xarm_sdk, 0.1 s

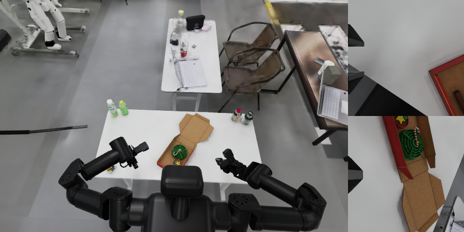R 361 -255 157, 54 45 -71, 64 -77 0, 0. L 328 277 130, 3 -11 -99, -83 -55 4, 38. Camera -103 28 1376, 55 1 -84, 3 -100 1
right.set_servo_cartesian([361.1, -255.4, 156.8, 180.0, -45.1, 39.8])
right.set_gripper_position(0)
left.set_servo_cartesian([327.9, 277.5, 129.8, 178.0, -6.0, -56.2])
left.set_gripper_position(303)

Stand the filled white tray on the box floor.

right.set_servo_cartesian([361.1, -255.3, 156.8, 179.9, -45.1, 39.9])
left.set_servo_cartesian([323.1, 306.8, 131.3, 178.1, -4.7, -52.3])
left.set_gripper_position(294)
